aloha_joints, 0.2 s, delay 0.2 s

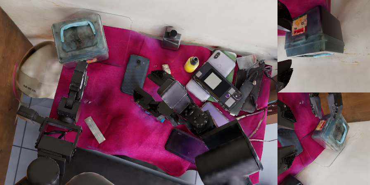R joints -6 -27 40 -119 -4 47 27, 365 47 136, 34 70 -63, 91 -42 1, 36. L joints 29 15 -19 -97 101 -25 -20, 365 228 88, 98 5 -20, 20 -7 98, 62. Camera 200 9 1060, 14 5 -99, 32 -95 0
[0.503, 0.264, -0.330, -1.689, 1.761, -0.428, -0.358, 0.75, -0.105, -0.467, 0.690, -2.082, -0.071, 0.813, 0.466, 0.44]

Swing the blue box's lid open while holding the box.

[0.461, 0.283, -0.389, -1.663, 1.863, -0.487, -0.415, 0.75, -0.138, -0.454, 0.710, -2.053, -0.067, 0.808, 0.488, 0.42]
